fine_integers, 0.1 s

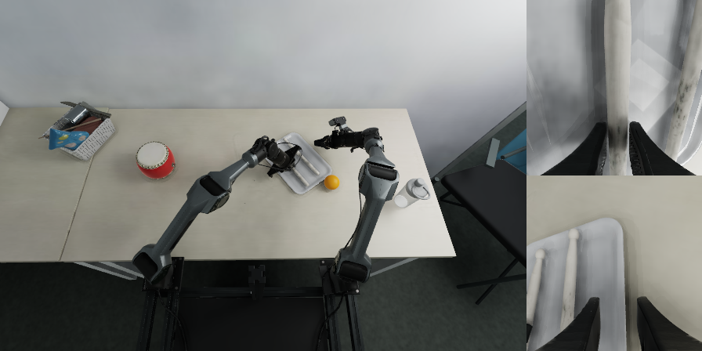R 522 -269 59, 34 69 -64, 54 -70 -47, 27. L 423 -147 22, 15 -50 -85, 52 -69 50, 15. Camera -138 -23 999, 47 -1 -88, 1 -100 2
52155,-26891,5903,-23123,-5341,-7088,2722,42326,-14710,2247,24793,7632,17,1508

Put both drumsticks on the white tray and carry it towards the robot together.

52155,-26891,5903,-23123,-5341,-7088,2824,42338,-14725,2240,24787,7628,26,2839
